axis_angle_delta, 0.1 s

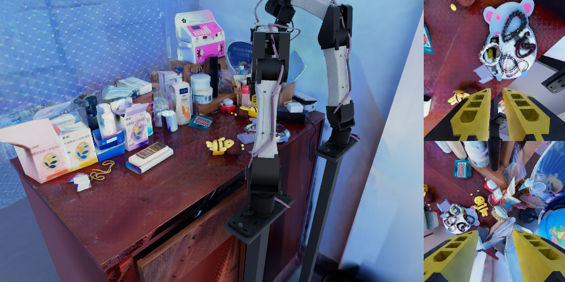R 381 -302 250, 28 22 -93, 58 -82 -2, 55. L 254 -89 134, 0 0 -100, -77 -64 0, 19. Camera -322 770 564, 60 -63 -50, -73 -69 0

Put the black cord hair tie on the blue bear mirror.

right gripper: 5.5
left position: 0.2 -0.1 -0.3; rotation: 0.07 0.75 -0.66 0.1; gripper: 1.9
